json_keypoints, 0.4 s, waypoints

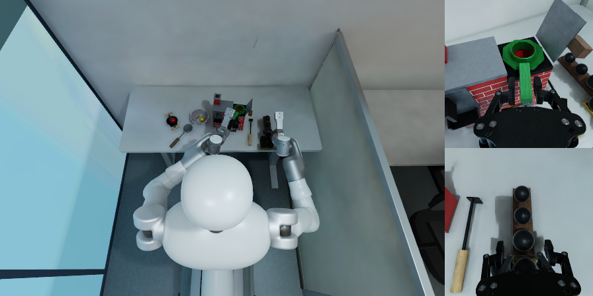R 575 -302 80, 75 2 -66, 3 -100 0, 57. L 603 -87 169, 85 -40 -34, -42 -91 1, 24. Camera -129 -11 1228, 46 -1 -89, 0 -100 1
{"right": {"points": [485.3, -304.7, 159.5, 574.1, -263.6, 80.1, 576.2, -340.8, 80.0]}, "left": {"points": [500.1, -38.9, 209.6, 593.4, -106.5, 169.5, 611.8, -66.6, 169.2]}}

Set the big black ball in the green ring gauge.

{"right": {"points": [481.0, -304.7, 110.7, 583.8, -263.3, 50.3, 585.5, -341.2, 50.0]}, "left": {"points": [458.7, 28.7, 198.1, 548.0, -50.2, 167.6, 573.7, -2.4, 167.4]}}
